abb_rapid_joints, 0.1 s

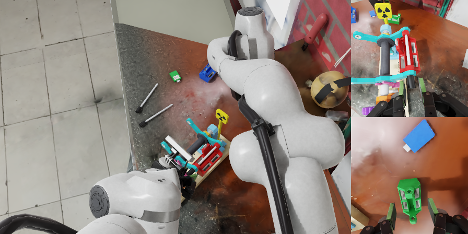R joints 3 53 -18 -72 9 110 -29, 676 -371 58, -24 -7 -97, 28 -96 0, 61. L joints -34 -9 -2 -150 -102 160 114, 408 -77 195, 32 -64 -70, -83 -54 12, 28. Camera 2 62 1208, 50 -13 -86, -25 -97 0
T_ROB_R: MoveAbsJ [2.5,52.8,-18.0,-71.9,8.5,109.6,-28.9], vmax, fine, tool0;
T_ROB_R: g_MoveTo 60.8;
T_ROB_L: MoveAbsJ [-34.2,-8.6,-2.1,-150.5,-102.1,160.3,114.3], vmax, fine, tool0;
T_ROB_L: g_MoveTo 27.7;

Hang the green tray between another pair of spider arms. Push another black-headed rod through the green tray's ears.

T_ROB_R: MoveAbsJ [2.2,53.8,-17.9,-70.4,8.6,108.8,-28.6], vmax, fine, tool0;
T_ROB_L: MoveAbsJ [-33.8,-13.5,-1.2,-153.5,-96.0,159.8,108.9], vmax, fine, tool0;
T_ROB_L: g_MoveTo 27.8;
